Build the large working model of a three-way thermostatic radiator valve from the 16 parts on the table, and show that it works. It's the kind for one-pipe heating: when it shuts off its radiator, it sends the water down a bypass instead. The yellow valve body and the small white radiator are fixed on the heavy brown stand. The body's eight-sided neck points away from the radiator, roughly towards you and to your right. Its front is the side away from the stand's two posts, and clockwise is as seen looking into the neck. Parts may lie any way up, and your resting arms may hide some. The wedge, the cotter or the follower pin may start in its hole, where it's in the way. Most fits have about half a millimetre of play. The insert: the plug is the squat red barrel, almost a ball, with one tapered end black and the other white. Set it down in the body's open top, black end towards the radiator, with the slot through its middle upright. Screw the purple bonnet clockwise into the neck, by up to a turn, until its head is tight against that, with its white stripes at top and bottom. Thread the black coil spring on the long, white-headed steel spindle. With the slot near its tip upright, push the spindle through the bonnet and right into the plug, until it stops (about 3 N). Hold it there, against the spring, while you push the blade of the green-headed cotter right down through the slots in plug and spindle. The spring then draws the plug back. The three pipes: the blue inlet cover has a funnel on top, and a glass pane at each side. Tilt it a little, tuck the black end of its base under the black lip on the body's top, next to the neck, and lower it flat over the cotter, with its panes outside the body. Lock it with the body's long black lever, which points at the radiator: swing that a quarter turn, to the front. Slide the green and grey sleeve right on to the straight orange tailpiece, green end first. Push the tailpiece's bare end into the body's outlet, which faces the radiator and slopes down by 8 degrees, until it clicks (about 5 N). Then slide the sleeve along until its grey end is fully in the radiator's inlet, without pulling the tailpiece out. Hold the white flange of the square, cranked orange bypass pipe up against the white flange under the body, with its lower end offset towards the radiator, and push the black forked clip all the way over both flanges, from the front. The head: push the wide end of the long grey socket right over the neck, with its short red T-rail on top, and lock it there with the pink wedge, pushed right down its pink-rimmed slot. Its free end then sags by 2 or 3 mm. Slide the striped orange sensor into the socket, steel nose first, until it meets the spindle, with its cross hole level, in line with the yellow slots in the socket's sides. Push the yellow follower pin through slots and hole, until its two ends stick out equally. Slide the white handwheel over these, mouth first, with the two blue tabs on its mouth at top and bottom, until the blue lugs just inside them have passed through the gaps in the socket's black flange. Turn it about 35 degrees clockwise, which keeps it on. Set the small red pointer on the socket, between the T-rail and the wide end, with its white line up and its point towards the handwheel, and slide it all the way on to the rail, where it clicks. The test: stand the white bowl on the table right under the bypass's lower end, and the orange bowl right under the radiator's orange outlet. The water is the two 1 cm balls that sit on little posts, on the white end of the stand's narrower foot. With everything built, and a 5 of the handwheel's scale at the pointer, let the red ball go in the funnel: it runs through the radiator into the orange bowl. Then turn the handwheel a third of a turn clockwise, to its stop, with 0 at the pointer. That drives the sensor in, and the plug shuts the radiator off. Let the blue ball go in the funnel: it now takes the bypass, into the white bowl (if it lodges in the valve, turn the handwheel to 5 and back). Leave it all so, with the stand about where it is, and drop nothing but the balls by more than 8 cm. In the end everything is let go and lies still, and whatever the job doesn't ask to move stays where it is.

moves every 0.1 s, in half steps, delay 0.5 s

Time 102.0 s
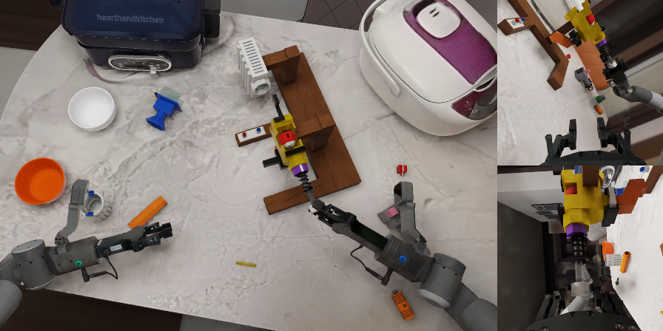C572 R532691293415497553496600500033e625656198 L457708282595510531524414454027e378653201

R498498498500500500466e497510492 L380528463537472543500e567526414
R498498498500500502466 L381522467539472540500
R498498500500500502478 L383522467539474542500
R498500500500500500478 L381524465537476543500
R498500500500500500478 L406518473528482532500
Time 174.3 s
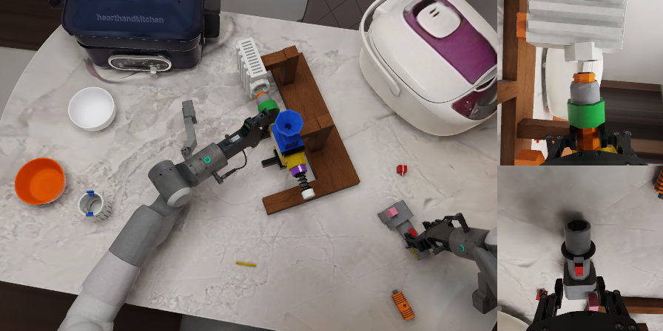C572 R592720287485595526414500449043e628639196 L514699344580505560496401514026e423703235

L510496486
L510496484
L511496482
L511496482
L512496484
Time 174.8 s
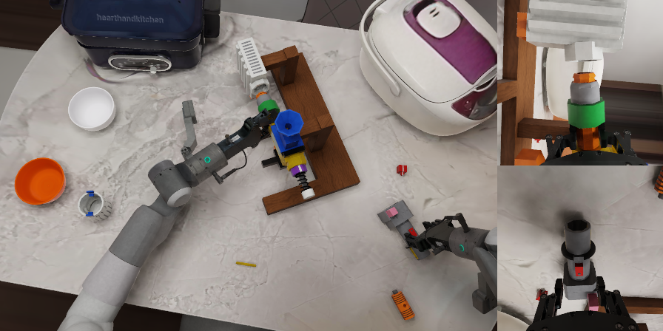C572 R592720287485595526414500449043e628639196 L514699344580505560496401514026e423703234

L512496486
L512496486
L512496486
L512496486
L510496486
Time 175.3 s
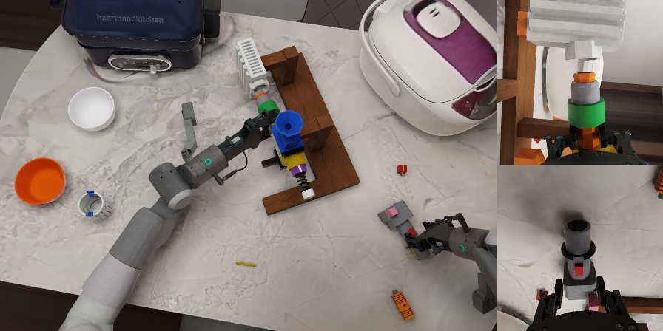C572 R592720287485595526414500449043e628639196 L514699343579505561496401514026e423703234

L510496486
L512496486
L512496486
L510496486
L510496486
L512496486
L509498492
L508498497
L506498499
L506498499
L506498499
L506498499
L506498499
L506498497
L506498497
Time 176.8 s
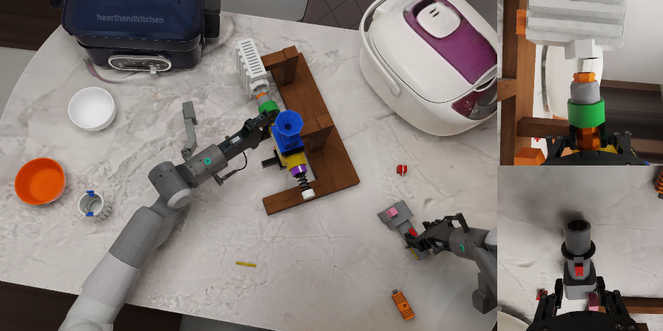C572 R592720287485595526414500449043e628639196 L514699343580505560496401514026e423703234

L504498497
L504498497
L506498497
L504498497
L504498497
L504498497
L504498497
hold
L499498496
L501498494
L503498491
L503498491
L504498489
L505498491
L505498491
L505498491
L505498491
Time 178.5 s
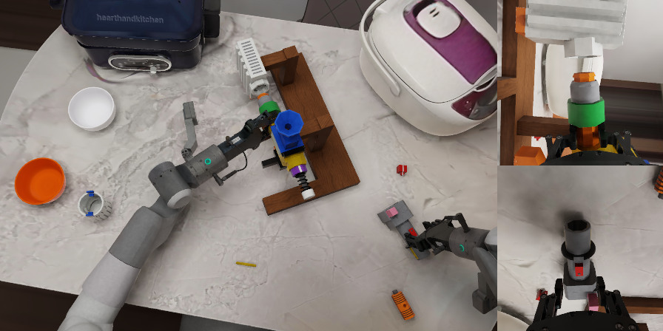C572 R592720287485595526414500449043e628639196 L514699343580505560496401514026e423703234

L505498491
L505498491
L505498491
L505498491
L505498491
L505498491
L505498491
L505498491
L505498491
L501498496502502500514
L500500500500500500506
hold
L495502505
L495500505
L495498507
L494500513
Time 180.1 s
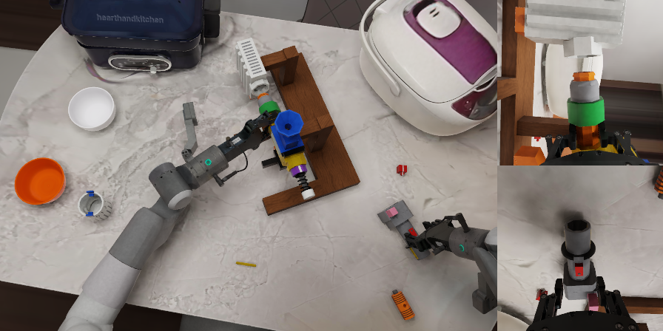C572 R592720287485595526414500449043e628639196 L515699342581505559496401513033e423703234

L491500520
L489502522
L489500522
L491500522
L491500522
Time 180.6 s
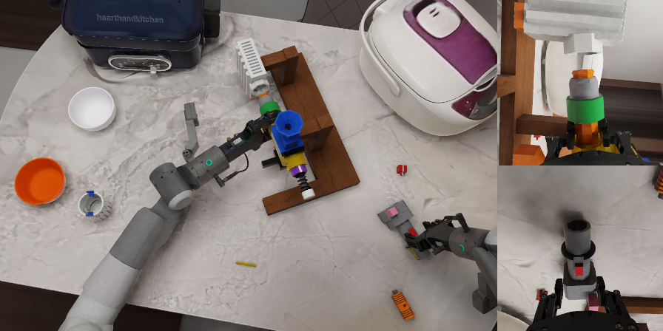C572 R592720287485595526414500449043e628639196 L515699342580505559496401514032e423703234

L491500520
L492500515
L494500513
L494500513
L494500513
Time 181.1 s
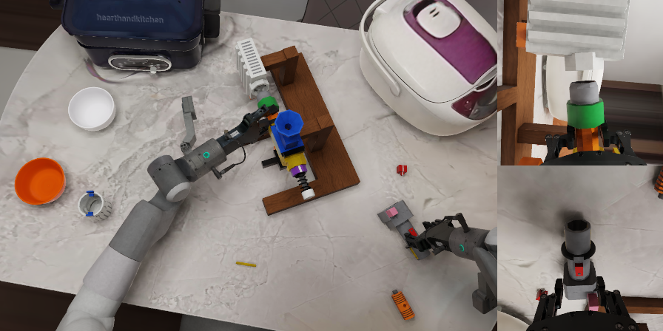C572 R592720287485595526414500449043e628639196 L513700347580505559496401514032e424702237

L492498515
L494498511
L494498513
L494500513
L494500511
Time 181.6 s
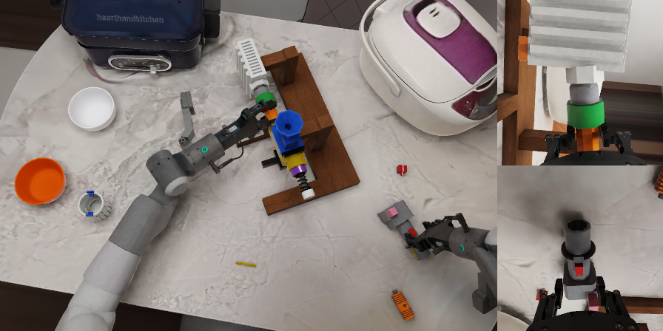C572 R592720287485595526414500449043e628639196 L512700350580505559496401514032e424701239

L495500507
L497498505e508504499
L497498505e510504498
L496500503
L496502503
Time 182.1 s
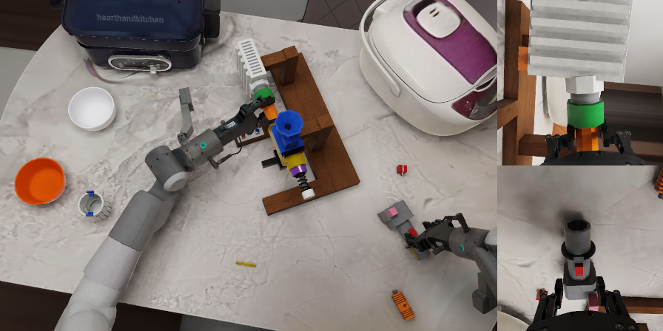C572 R592720287485595526414500449043e628639196 L511700352580505559496401514032e425701241

L496502503
hold
hold
hold
hold
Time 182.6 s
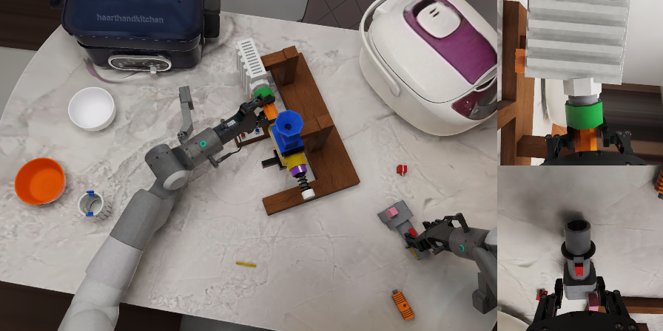C572 R592720287485595526414500449043e628639197 L511700352580505559496401514032e426701241

R498520502 L497502505
R497542507 L497502507
R495556505496500501500 L497502505
R494556503 L497500505
R494542503498500502494 L498500500
R498528500498500500494 L501500494
R500518500 L502498489502500500505
R498516500 L504498485502500500505
R500510500500500500462 L492496479
R502506500500500500462 L479496473
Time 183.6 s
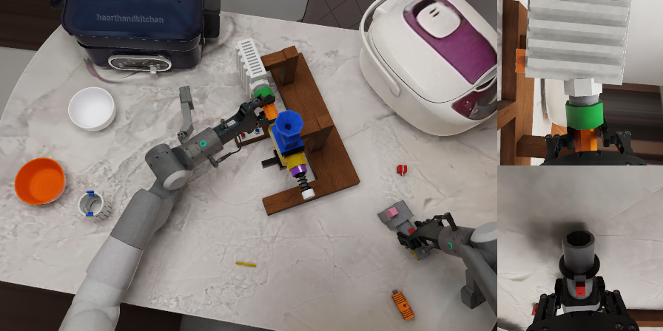C572 R591729288484595526414500449042e627643200 L511700352581505559496401514032e426701241

R502504498500500500466 L473498472
R502504498500500500466 L478498475
R502504498500500500466 L484498478
R502504498 L493498485
R502504498 L496498487
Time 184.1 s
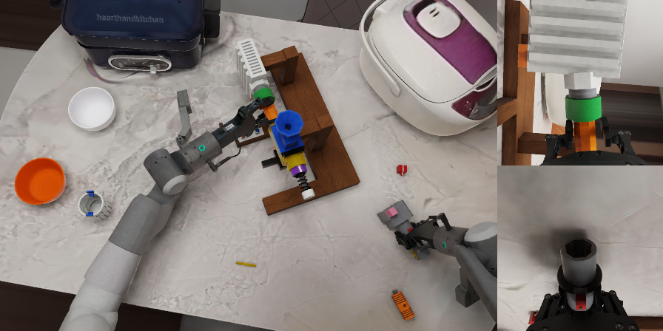C572 R591732289484595526414500449034e627645201 L509700350579504561495401513036e424702237

L496496487e502504488
L494498487e504506485
L496496487
L496496487
L496496487
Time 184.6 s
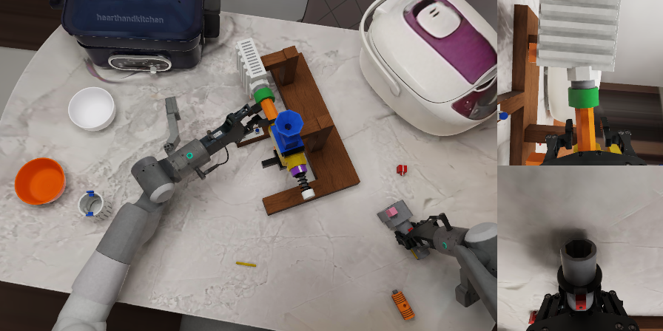C572 R591732289484595526414499449034e627645201 L504700346579505561496401513036e420702233

L498498490
L503498491
L505498493
L505496493
L505496495
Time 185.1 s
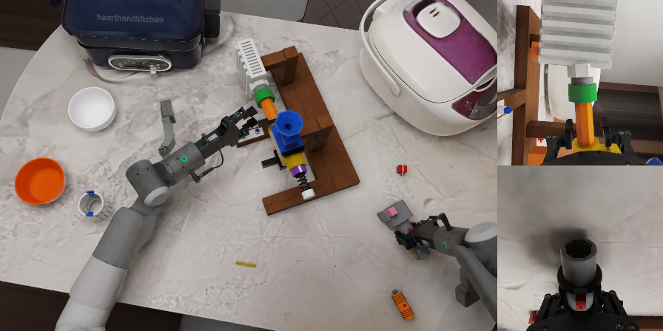C572 R591732289484595526414499449034e627645201 L501700344579505561496401513036e420702231

L505496495
L505498495
L504498497
hold
hold
hold
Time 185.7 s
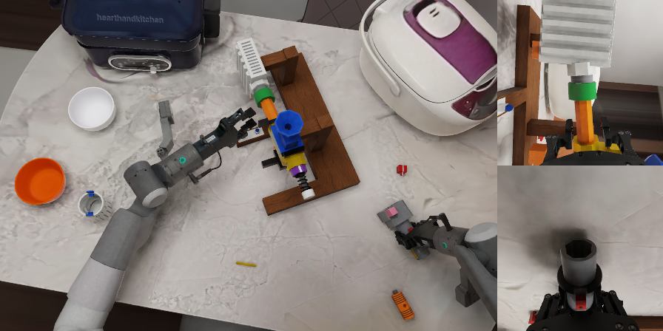C572 R591732289484595526414499449034e627645201 L501699344580504560496401513036e419702230

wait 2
R500480498 L487488484505506507491
R499456496 L474476468510512514491
R462440492496500501490 L458456442521522529494
R427438490492500501490 L453442421529532542500
R422452493494498501490 L456438416536534547500
R443464497498500500490 L466444418536534547500e431442499
R450468494496500501490 L481452422534536547500e443440511
